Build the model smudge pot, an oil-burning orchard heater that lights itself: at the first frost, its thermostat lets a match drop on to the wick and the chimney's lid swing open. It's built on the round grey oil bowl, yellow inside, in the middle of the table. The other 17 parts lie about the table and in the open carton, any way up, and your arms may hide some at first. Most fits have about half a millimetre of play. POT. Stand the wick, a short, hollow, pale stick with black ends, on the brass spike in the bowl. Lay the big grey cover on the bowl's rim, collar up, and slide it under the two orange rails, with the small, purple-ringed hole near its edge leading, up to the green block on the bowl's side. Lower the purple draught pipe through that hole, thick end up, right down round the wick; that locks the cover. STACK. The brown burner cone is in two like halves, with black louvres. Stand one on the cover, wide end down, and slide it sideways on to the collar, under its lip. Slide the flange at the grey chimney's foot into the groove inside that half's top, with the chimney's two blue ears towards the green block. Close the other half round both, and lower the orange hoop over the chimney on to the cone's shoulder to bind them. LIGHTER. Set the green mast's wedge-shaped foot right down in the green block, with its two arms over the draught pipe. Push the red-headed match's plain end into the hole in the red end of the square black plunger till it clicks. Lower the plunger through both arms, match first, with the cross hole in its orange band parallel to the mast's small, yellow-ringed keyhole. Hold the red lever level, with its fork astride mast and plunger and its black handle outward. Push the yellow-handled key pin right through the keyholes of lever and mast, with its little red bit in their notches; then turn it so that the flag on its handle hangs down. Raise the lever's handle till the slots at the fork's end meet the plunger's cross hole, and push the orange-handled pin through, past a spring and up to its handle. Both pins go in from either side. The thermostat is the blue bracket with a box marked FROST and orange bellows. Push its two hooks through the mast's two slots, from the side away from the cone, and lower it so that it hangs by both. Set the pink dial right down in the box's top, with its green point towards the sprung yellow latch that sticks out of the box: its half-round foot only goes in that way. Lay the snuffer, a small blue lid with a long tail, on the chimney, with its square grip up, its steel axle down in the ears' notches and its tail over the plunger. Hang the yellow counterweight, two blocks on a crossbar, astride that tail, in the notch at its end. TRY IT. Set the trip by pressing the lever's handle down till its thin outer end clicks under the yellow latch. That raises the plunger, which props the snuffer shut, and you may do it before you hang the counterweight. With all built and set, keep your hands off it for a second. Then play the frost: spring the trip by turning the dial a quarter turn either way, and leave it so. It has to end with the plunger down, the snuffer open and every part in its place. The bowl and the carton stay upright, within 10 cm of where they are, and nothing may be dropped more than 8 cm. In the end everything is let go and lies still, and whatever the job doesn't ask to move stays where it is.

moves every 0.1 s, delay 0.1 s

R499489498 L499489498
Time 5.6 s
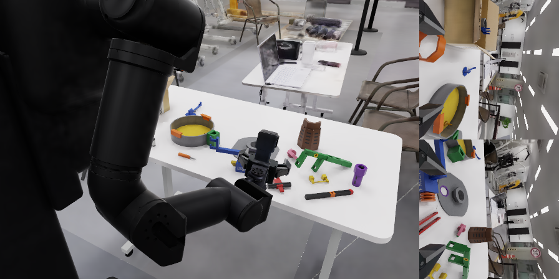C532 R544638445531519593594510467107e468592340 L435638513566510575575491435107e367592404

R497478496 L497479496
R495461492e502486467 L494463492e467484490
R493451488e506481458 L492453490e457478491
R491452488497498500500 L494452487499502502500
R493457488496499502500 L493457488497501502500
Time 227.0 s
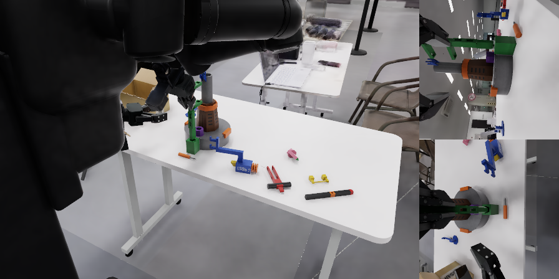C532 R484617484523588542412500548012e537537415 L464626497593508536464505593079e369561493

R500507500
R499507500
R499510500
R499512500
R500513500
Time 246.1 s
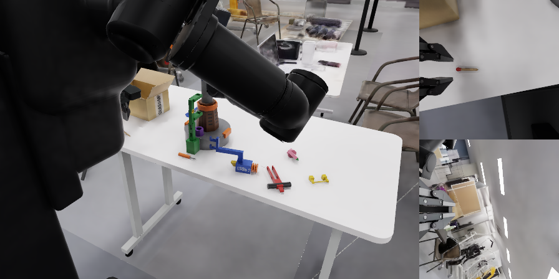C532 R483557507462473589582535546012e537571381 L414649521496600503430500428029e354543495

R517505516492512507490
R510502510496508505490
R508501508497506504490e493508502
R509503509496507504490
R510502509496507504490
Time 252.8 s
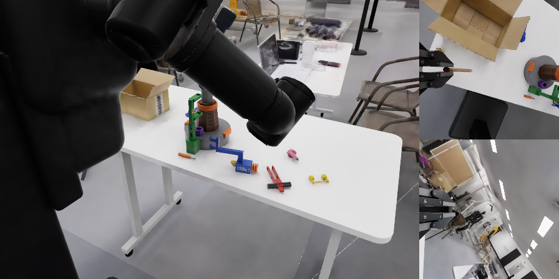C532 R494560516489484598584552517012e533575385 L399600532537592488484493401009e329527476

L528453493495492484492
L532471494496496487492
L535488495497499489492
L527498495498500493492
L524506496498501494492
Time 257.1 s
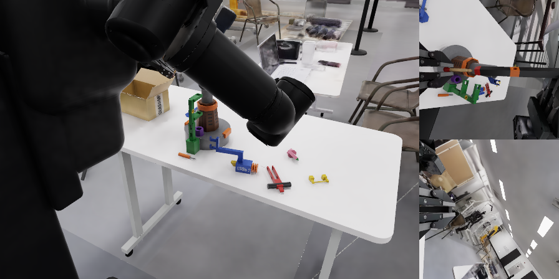C532 R494560516489484598584552517012e533575385 L468602520576556467469487406009e360534499

hold
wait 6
L500499500
L501497500
L503495499
L504494499
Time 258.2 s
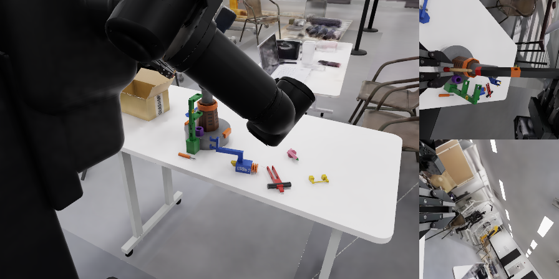C532 R494560516489484598584552517012e533575385 L468602520575557467469487406009e360534499

L504493499
L505493499
L506491499
L507490499
L508489499
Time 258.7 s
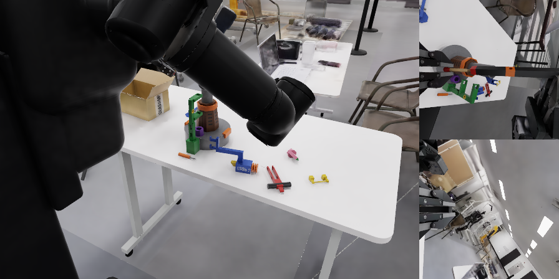C532 R494560516490484598584552517012e533575385 L469600520575558467469486406009e360533499

R498502500 L508488499
R498502500 L507489498
R498503500 L507490498
R498503500 L507490498
R498503500 L507490498
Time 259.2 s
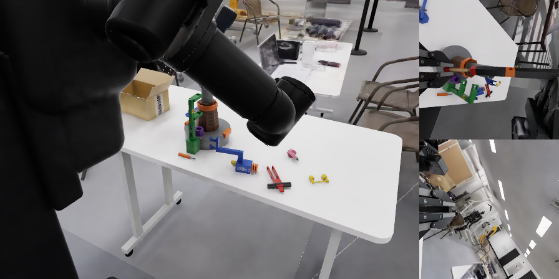C532 R495559517490483598584551517012e533574385 L470600520574559468470486406009e360532500

R498503500 L507491498
R498503500 L507491498
R498504499 L506491498
R498504499 L506491498
R498504500 L506491498
R497504500 L505493499
R497505500 L505493499
R497505499 L505493499
R497505499 L505493499
R497505500 L505493499
R497505500 L505493499
R497505499 L505493499
R497505499 L505493499
R497505500 L505493499
R497505500 L505493499
R497505499 L503496499500500499492
R497505499 L501499500
R497505500 L499501500
R497505499 L498502500500500500492
R497505499 L498503500
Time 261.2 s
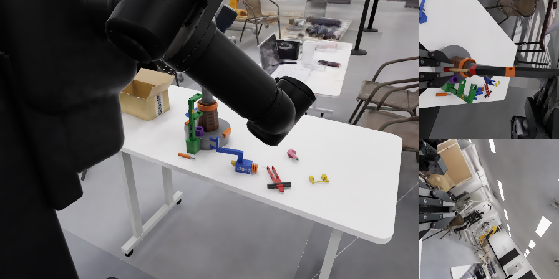C532 R495559517490483598584551517012e533574385 L470600520575558467470486406009e360532499

R497505500 L497504501
R498504500 L497504501
R498503500 L497505501
R499502500 L497503502
L498502502
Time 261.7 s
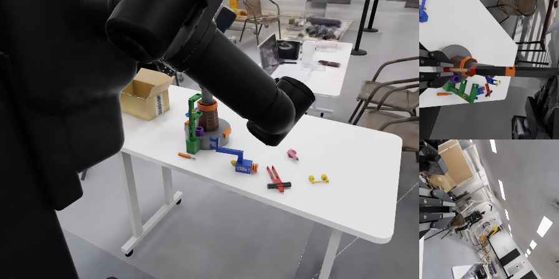C532 R494560517490484598584551517012e533575385 L469601519574558467469486406009e360533499

L498502502
L498502502
L498501502
L499501502
L499501502
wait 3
L498503499499500498492
L497505499498499495492
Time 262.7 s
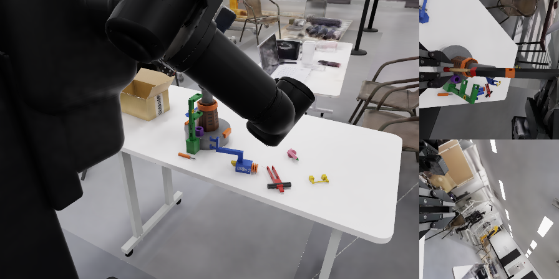C532 R494560517489484598584552518012e533575385 L469601520575557467469486406009e360533499

L495507499498499495492
R501498500 L495508499498499497492
R502495500 L496506500
R502495500 L497505500
R502495500 L497504499
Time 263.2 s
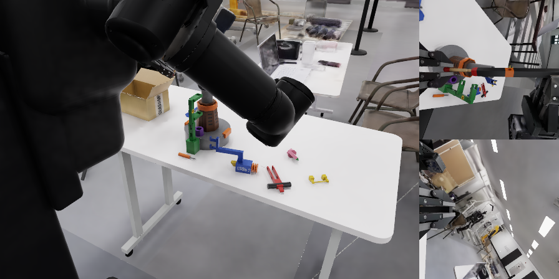C532 R493561517489485598584552517012e533575385 L469602520579551467470487406009e359535498

R502496500 L497504499
R502497500 L497504499
R501498500 L498503499
L498502499
L499502499
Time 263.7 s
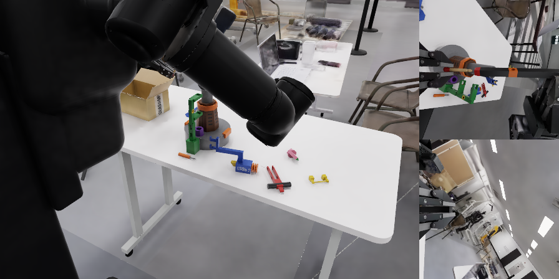C532 R494560517489484598584552517012e533575385 L468602520579552467470486406009e359535498

hold
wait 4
L500501499
L501499499
L502497499
L503495500
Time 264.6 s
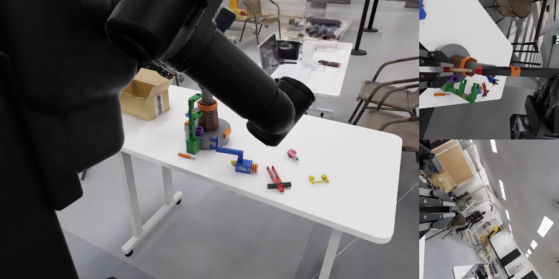C532 R494560517489484598584552517012e533575385 L468603519578552467470485406009e359535498

L504494501
L504492502
L505491501
L506489501
L507489501
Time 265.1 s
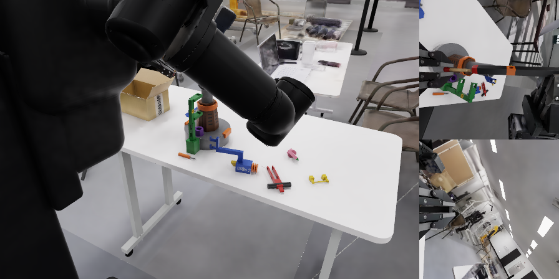C532 R494560517489484598584552517012e533575385 L469601519578553467470485406009e359535499

L507488501
R499502500 L508488501
R498503500 L507489501
R498503500 L506490501
R498504500 L506490501
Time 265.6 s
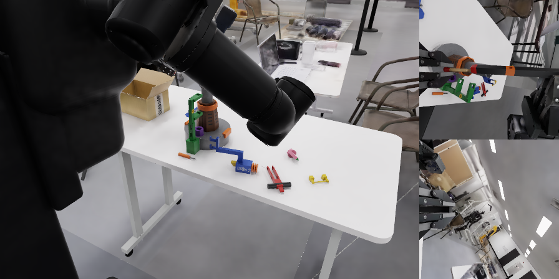C532 R494559517490483598584551517012e533574385 L470600519578554467470484406009e359534499

R498503500 L506490501
R498504500 L505491500
R497505499 L504493500
R496506499 L504495499
R496506499 L503495499
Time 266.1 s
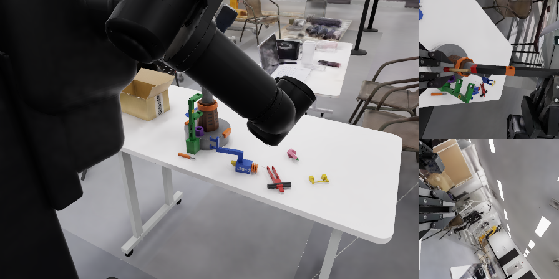C532 R495558517490482598584551517012e533574385 L470599519578553467471485406009e359534499

R496507500 L503495500
R496507500 L503495500
R496507500 L503495500
R496507500 L503495500
R496507500 L503495500
R496507500 L503495500
R496507500 L503495500
R496507500 L503495500
R496507500 L503495500
R496507500 L503495500
R496507500 L500499500
R496507500 L498502500
R496508500 L497505500
R496508500 L495507500
R496508500 L494508501
R497507500 L493509501
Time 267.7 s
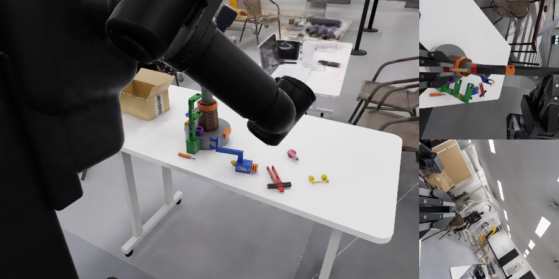C532 R494559516490483598584551518012e533574385 L470600519579552467469486406009e359534499

R498505500 L492509502
R499504500 L493507503
L494506503
L495505502
R503494500 L494508501
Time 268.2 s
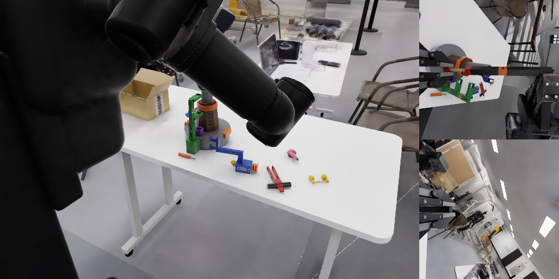C532 R493562516489485598584552517012e533575385 L470600519579551466469486406009e359535498

R504493500 L494508502
R503494500 L494508502
R503494500 L495508501
R502496500 L496507501
R501497500 L497504500
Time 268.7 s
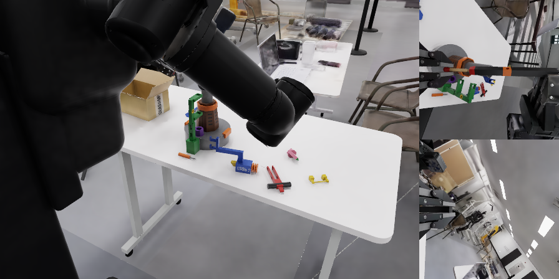C532 R494560516489484598584552517012e533575385 L468601520579552467470486406009e359535498

L499502500
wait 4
L500499500
L501497500
L502496500
L502495500
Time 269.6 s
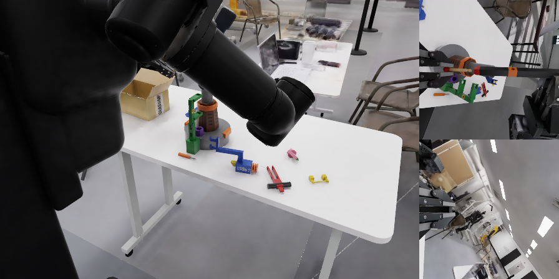C532 R494560516489484598584552517012e533575385 L468602519578552467470485406009e359535498

L503495500
L503496500
L503496501
L503496501
L503496501
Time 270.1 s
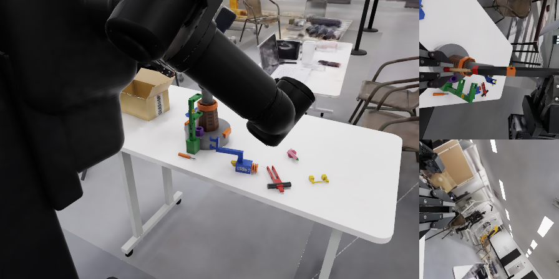C532 R494560516489484598584552517012e533575385 L469601519578552467470485406009e359535499

L503496501
L502496501
L501497501
L501498500
L501498500
L501498500
L501498500
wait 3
L500499500
hold
L499499501
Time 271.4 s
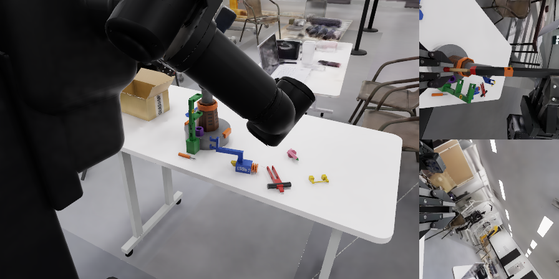C532 R494560516489484598584552517012e533575385 L470600519579552467470486406009e359534499

hold
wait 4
L500500500
L501498500
L502496500
L503495499
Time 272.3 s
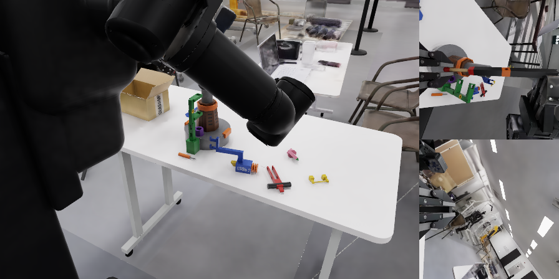C532 R494560516489484598584552517012e533575385 L470599519579552467470486406009e359534499

L504495499
L504496500
L503497500
L503497500
L503497500
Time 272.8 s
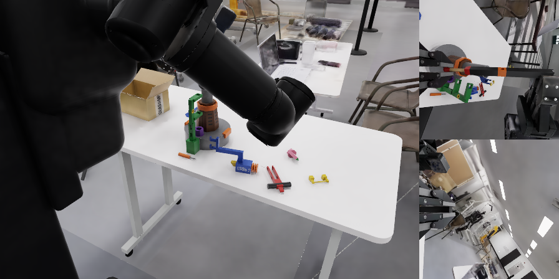C532 R494560516489484598584552518012e533575385 L470598519579552467470485406009e359534499

L502497500
L502498499
L502499499
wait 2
L502498500
L502497500
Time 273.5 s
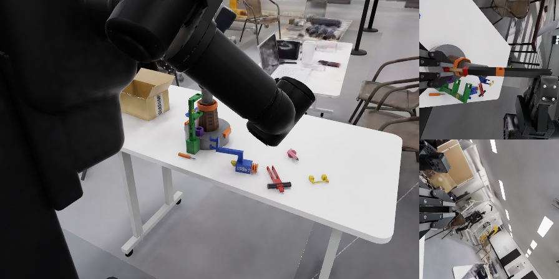C532 R494560516489484598584552517012e533575385 L471597519579552467470486406009e359533499

L501498500
L501498500
L501498500
L501498500
L501498500
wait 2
L499501500
L498504500
L497505500
L496507500
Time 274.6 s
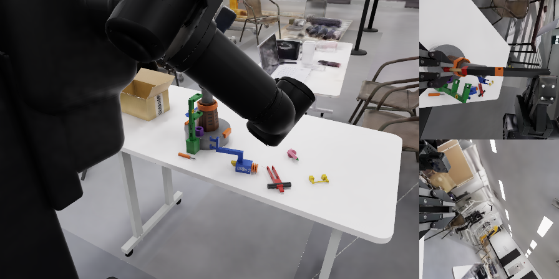C532 R494560516489484598584552517012e533575385 L471597519579552467470486406009e359533499

L496506500
L496505500
L497505500
L497505500
L497505500
L497505500
L497504500
L498503500
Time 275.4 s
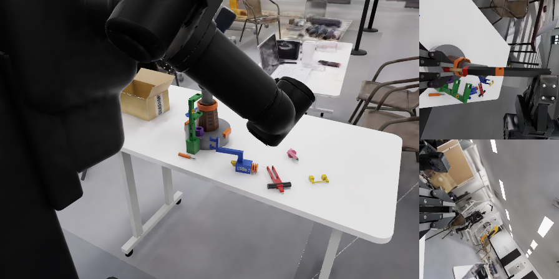C532 R494560516489484598584552517012e533575385 L471597519579552467470486406009e359534499

L498503500
L499502500
L499502500
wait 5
L502497500
L503496500
L504494500
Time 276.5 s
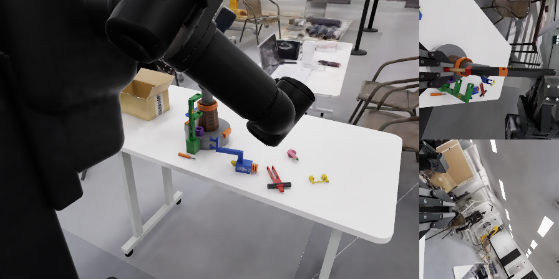C532 R494560516489484598584552517012e533575385 L470598519579552467470485406009e359534499

L504493500
L504493500
L504494500
L504495500
L504495500
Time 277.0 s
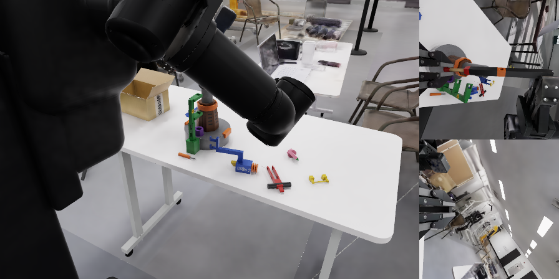C532 R494560516490484598584552517012e533575385 L471597519578552467470485406009e359533499

L503496500
L502497500
L501498500
L501498500
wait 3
L501499500500500500514
L501499500500500500509
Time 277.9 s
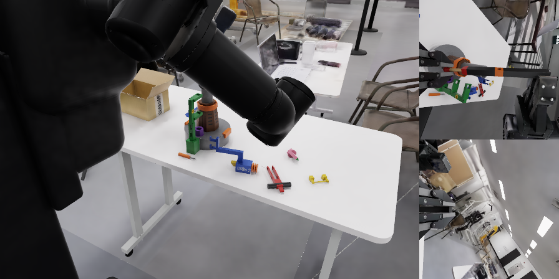C532 R494560516489484598584552517012e533575385 L471596519579552467470486406010e359533499

L501499500500500500506
L498503500
L498503500
L498503500
L499502500
L499502500
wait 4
R500500495500497499490 L495498502
R499500490501495497490 L491495503
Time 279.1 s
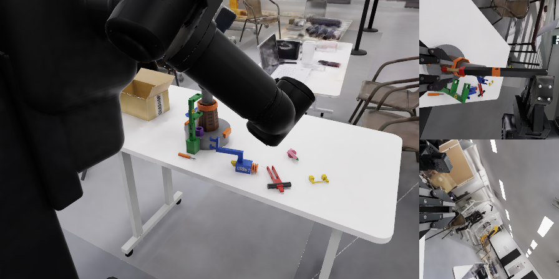C532 R493560516488484598584552519012e534574383 L471596520579552467470486406017e358533498

R500501486502491493490 L486493503503500497500
R499501485502487491490 L483492503505500494500
R502501486502485490490 L483499499507500491500
R501500488503484489490 L485505495508500489500
R502502490503485489490 L492508485508504493500
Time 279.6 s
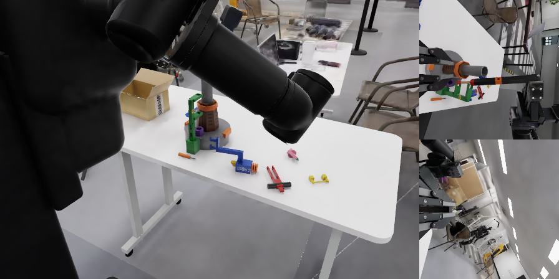C532 R492560509462483591583538542012e540568378 L464594521585545472469500405017e352533495

R503502491503485489490 L497508479508506497500
R503502490503485489490 L505507475506509501500
R503501490503485488490 L505512474504511505500
R503501491503485489490 L501520481501511507500
R503501491503486490490e504492505 L494528490498509509500
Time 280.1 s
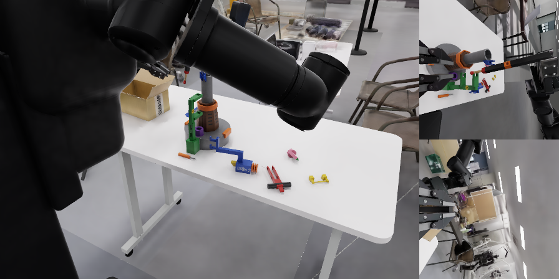C532 R491560503434487574572519567012e545561378 L464601510578551464454507411017e352535495

R503502495502492493490e501497503 L494523498498505507500
R503500496502493494490 L493524499498504506500
R500500493502489493490 L491530500497504507500
R501500495502490493490 L490532500496503508500
R501503495502490493490 L499531495497503506500
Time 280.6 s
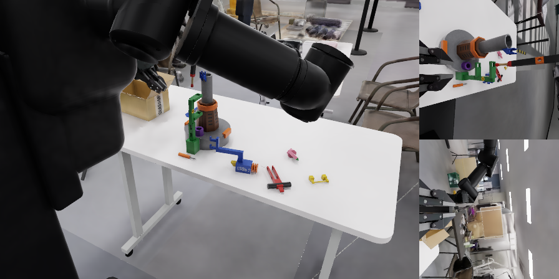C532 R491560499421493561560508579012e546558381 L459615510567559456448496415017e359539498

R500507492502489493490 L506532491497503505500
R501506495501493495490 L507525490497503504500
R501505498501497497490 L511519489
R500505499501498498490 L515516488
R500505499 L515515486
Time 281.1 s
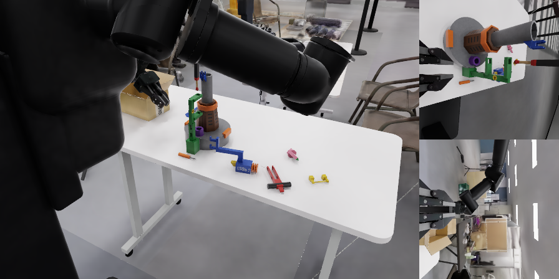C532 R491563496414498551551501586012e546556383 L464628505563562452446491416017e367544500

R500504499500498499490 L512512489
R500504499 L509509492
R501503501 L508507494e510501502
L507506495e509500502
L506504496
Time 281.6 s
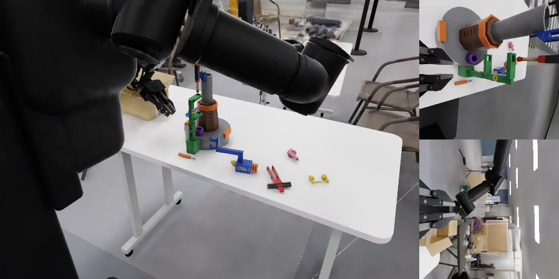C532 R491564496413499549549501587012e546557384 L467632501563562452446490417017e371546500

L507503497
L507503496
L506504495
L505503496
L503501498
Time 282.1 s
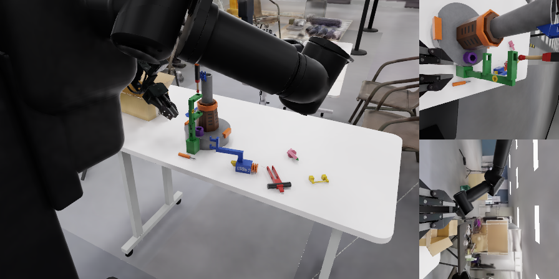C532 R491564496413499549549501587012e546557384 L470634500563562452446491417017e374547501

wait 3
R499500500
R499500500501500499490
R499502500
R499503501
R500506500
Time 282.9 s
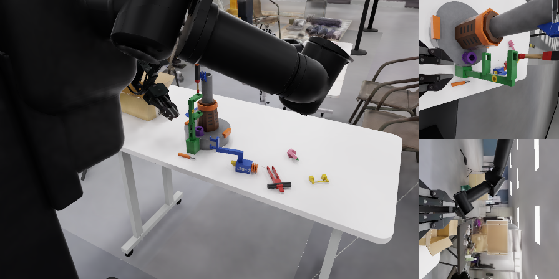C532 R491564496413499549549500587012e546557384 L470634500563561452446491417017e374547501

R500507500
R500508499
R499507499
R500510500
R500512500
